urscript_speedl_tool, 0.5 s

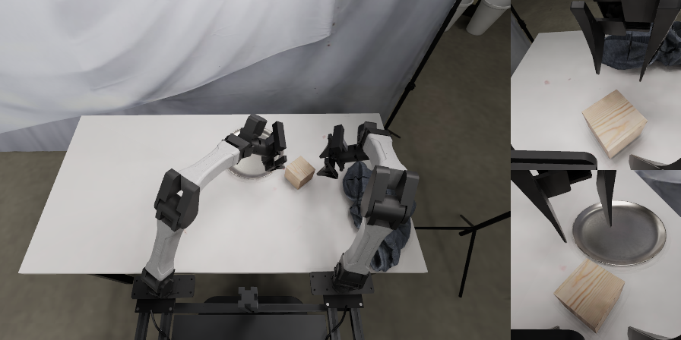R 233 859 491, -81 56 19, 25 3 97, 74. L 84 845 515, 83 55 13, 8 12 -99, 73. Camera 975, -1 88 48, 100 1 0

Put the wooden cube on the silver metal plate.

speedl(in_tool([-0.001, 0.001, -0.002, 0.00, 0.00, 0.00]), a=5) # right
rq_move(0) # right
speedl(in_tool([0.001, 0.000, -0.001, 0.01, 0.01, -0.01]), a=5) # left
rq_move(1) # left
